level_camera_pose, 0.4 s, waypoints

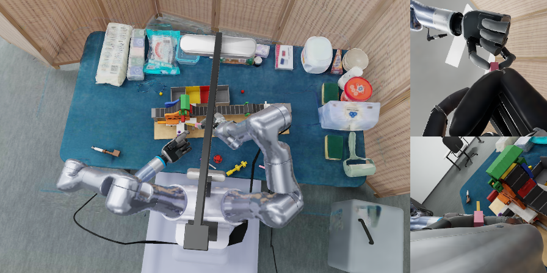R -24 1114 383, -92 38 11, 35 66 66, 14, tips -10 102 112, -23 123 133, -28 81 85, -45 82 78, -63 85 73. L -74 1124 351, 53 -66 53, 34 74 58, 18, tips -5 94 116, 14 116 145, 16 84 79, 34 89 74, 51 87 66. Camera 1304, 0 96 29, 100 0 0
R494778346408538511535566566014t500500500i500500500m500500500r500500500l500500500 L482781338553434553534574558018t500500500i500500500m500500500r500500500l500500500

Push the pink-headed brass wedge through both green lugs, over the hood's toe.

R498780354406534503520547586000 L481773338572438532529568567024t500500499i500499500
